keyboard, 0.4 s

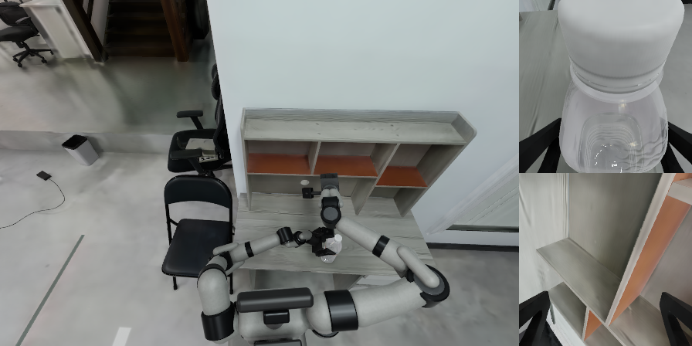R 297 768 588, 31 64 70, -12 -71 70, 89. L 323 995 428, 89 44 -12, -13 0 -99, 73. Camera 1135, -1 75 66, 100 1 0

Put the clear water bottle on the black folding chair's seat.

R> x1 L> r1 x18
